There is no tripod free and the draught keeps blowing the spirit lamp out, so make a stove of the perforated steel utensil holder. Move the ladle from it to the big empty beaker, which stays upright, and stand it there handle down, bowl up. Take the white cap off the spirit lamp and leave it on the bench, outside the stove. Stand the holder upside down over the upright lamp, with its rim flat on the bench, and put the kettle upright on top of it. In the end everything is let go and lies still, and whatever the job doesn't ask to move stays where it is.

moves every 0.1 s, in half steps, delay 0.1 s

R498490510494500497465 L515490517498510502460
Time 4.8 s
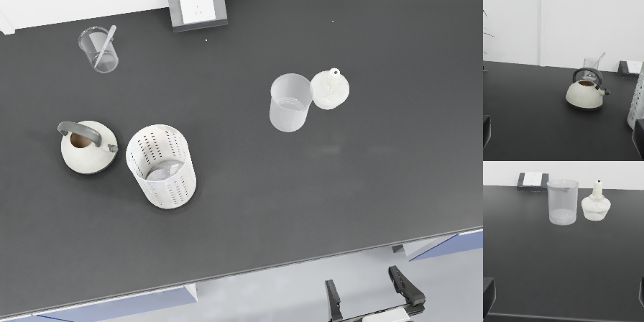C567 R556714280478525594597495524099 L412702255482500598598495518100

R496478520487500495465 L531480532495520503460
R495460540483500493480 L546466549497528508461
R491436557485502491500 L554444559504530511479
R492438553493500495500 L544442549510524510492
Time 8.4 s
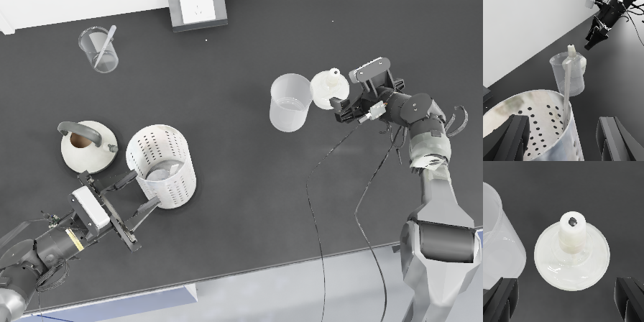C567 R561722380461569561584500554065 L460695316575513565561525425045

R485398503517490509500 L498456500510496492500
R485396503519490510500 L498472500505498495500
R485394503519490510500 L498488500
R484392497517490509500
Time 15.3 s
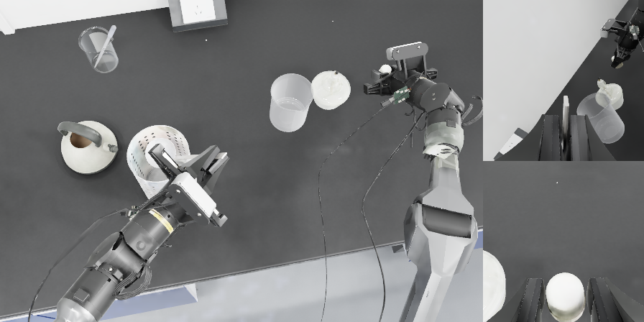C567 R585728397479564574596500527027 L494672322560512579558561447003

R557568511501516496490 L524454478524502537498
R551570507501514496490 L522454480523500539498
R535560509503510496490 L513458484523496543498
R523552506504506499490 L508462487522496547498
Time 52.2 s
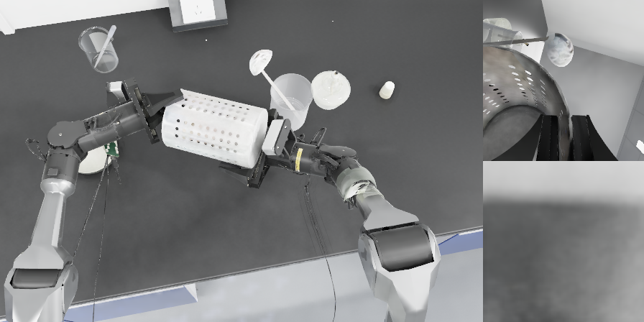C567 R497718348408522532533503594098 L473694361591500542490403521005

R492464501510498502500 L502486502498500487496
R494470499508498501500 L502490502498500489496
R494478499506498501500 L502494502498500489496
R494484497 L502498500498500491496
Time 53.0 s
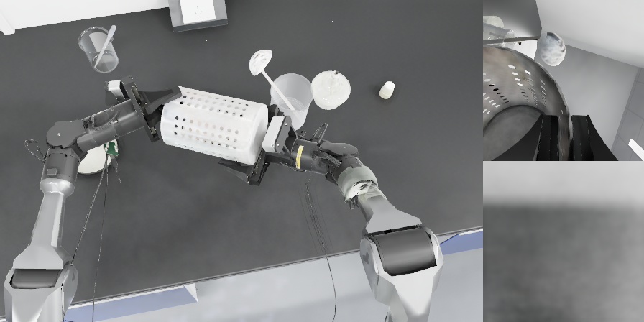C567 R497715348408522533534501594098 L473693361590497543486403522005

R496492497 L504494501
R496492497 L504494501
R496492497 L495494495
R496494497 L485496491499502496496
R496494497 L485494493
R500494500 L483494491500502500496
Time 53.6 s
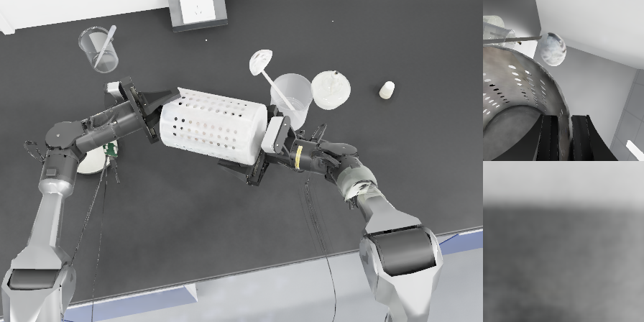C567 R497715348408522532533500594099 L472693361590497543485404523005

R502494500 L481494490500500500496
R504494503 L477494490500498502496
R505496505 L476496489500498502514
R507498507 L473498491500498502511
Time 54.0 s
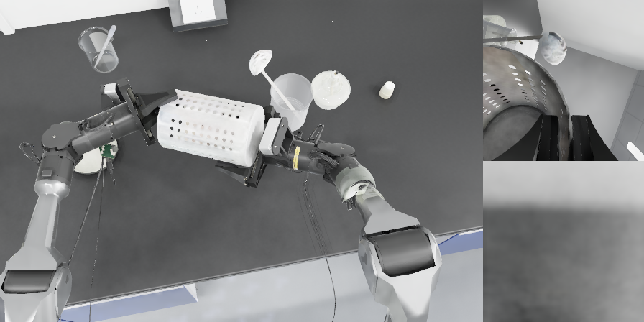C567 R495714347407521531531499595099 L470693359590498544487404524008

R507502507 L475498493500498500521
R507516505494504499500 L473482493504498499515
R507516505494504499500 L477472494505498497517
R507516505494504499500 L476466496505498497511
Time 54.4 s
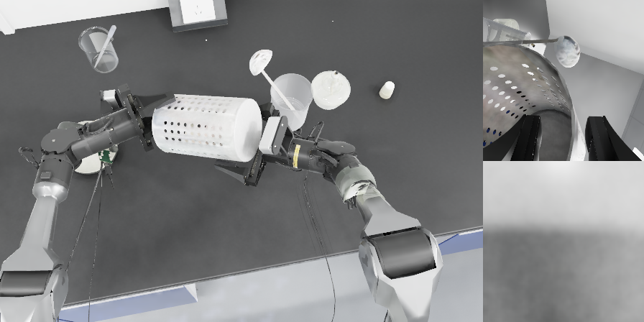C567 R495711347407520530530497595099 L470697358590502544489404526035

R507516505494504499500 L476466496505498495505
R507514505494504499500 L478468498505498495500
R507514505494504499500 L478468498505498495500
R506514503 L480466498505500495500
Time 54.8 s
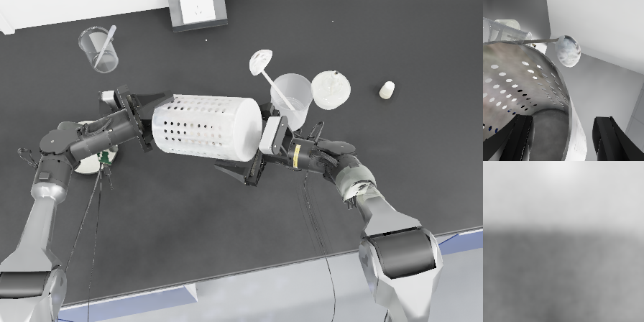C567 R495712347407520531531497595099 L469697358590502544490404526039

R506512503 L480466498505500495500
R504510503 L484468497505500495500
R502506500 L488472498503500494500
L492478499
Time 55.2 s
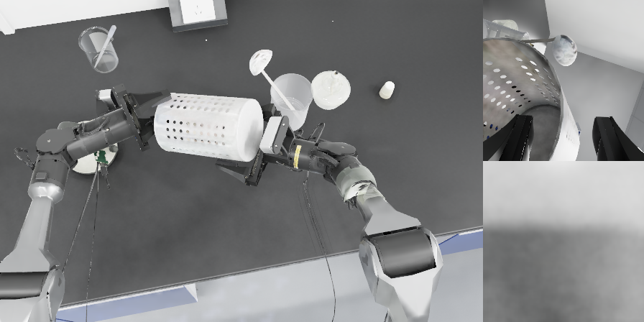C567 R496713347407520532532499595099 L468695358590502544490404524039

L494486501
L495490503
L495492503
L497492504
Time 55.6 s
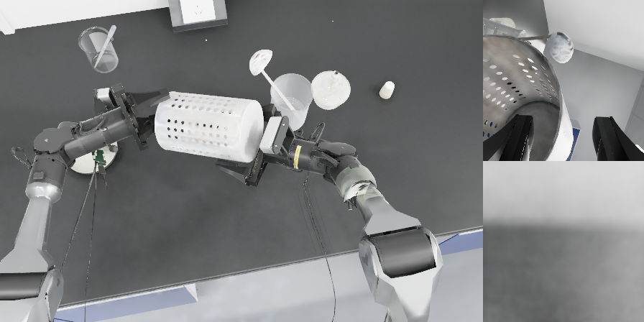C567 R496713348408521532532499595099 L467694357590501544489403524039

L497492504
L497492504
L497492504
L497492504
L500494502
L500494502
L500494502
L500494502
L500494502
L500494502
L500494502
L500494502
L500494502
L501494506499500494491
L502494509499500492491
L504496511499500492495
L506498513498500489500
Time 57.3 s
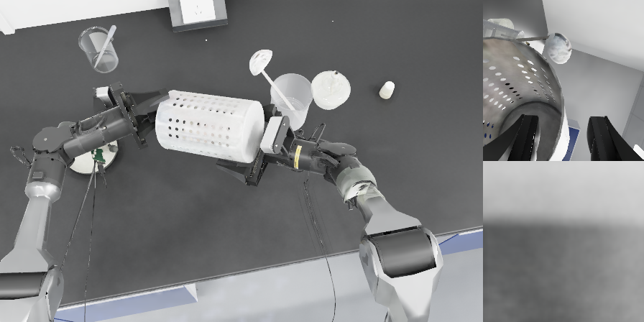C567 R496713348408521532533500595099 L467694358590501544489403524031

L508500514498502489489
L508500514498502489489
L508500512498502489495
L510500510498502489500
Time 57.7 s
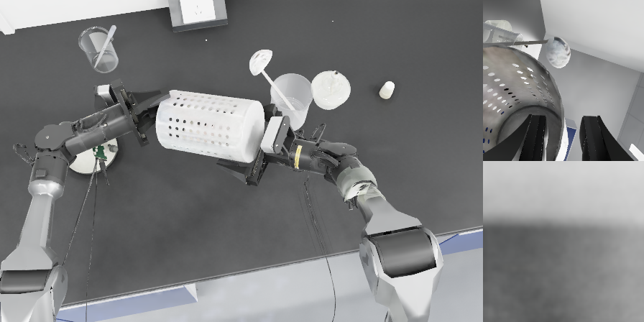C567 R496713348408521532533500594099 L467694360590499544487404525021

L509498506498502489480
L510496502498502491480
L508492501499500492493
R500496502 L506496501499500494495
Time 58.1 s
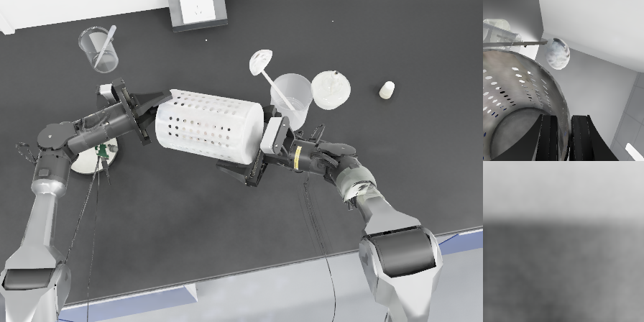C567 R496714347408521532532501595099 L468695361590498544486404525006

R500496502 L506496501499500492500
R499496504 L506496499499502492500
R499496504 L511492498499502494497
R500496502 L515488497499502494497
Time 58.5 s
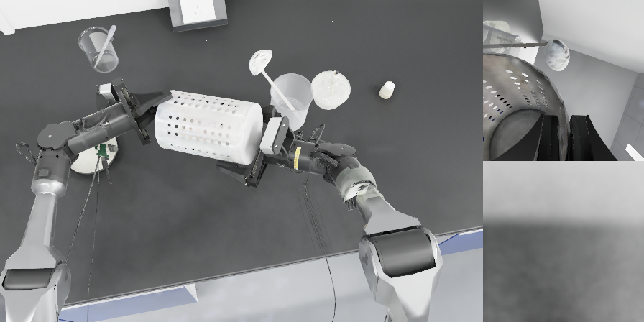C567 R496714347407521531532501595099 L468695361590498544486404525005

R500496502 L519486495
R500496502 L523484494499502496497
R500496502 L528482493500500498497
R500496502 L532480490
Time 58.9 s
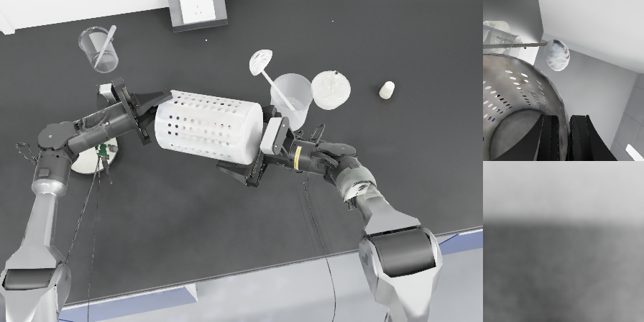C567 R496714347408521532532500595099 L468695361590498545486404525005

R498496502 L530482491
R496496499 L528484491
R496498499 L528486491
L528486493499504496497
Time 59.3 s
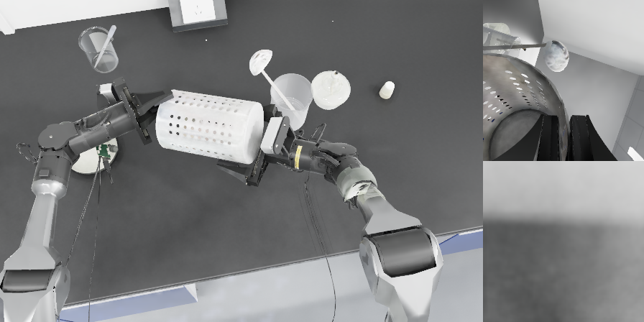C567 R496714348408521532532499595099 L468694361589499546487404524005

L528486493499504496497
L528486491499504496497
L526488491499504496497
L522488492499504496497
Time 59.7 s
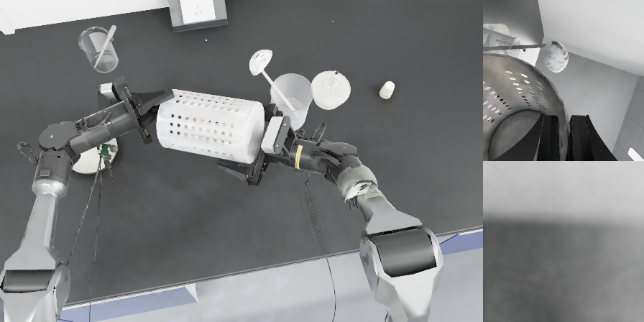C567 R497714348408521532533499595099 L469694361589499546487404524005

L520490491499506496497
L520490491499506496497
L518490489499506496497
R496500497 L518492489499506496497
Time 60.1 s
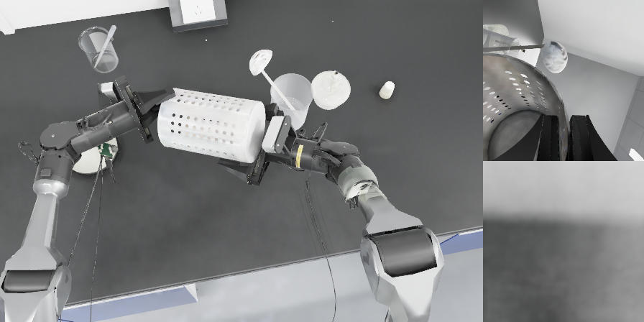C567 R497713348408521532533499594099 L469693362589499546487404524005

R496500497 L518492491499506494497
R493504493498496500500 L523486486498508491497
R488508486498494500500 L526480482498510489497
R485510481498492500500 L528474479498510487497
R484514479498490498500 L531470475498512487497
R482514476498488498500 L533466474499512486497
R480516474498488498500 L536462472499514484497
R481518472498488498500 L532458471501514484497
